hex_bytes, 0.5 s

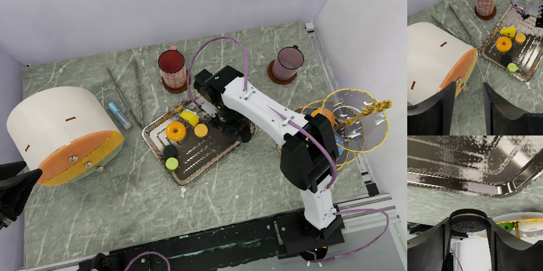R 123 698 194, 23 96 -14, 57 -2 82, 44. L -306 386 42, 32 42 85, 93 0 -36, 34. Camera 761, 0 97 26, 100 0 0

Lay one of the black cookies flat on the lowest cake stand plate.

5B886F7CA66C7CC3FE93980080080080080080099F
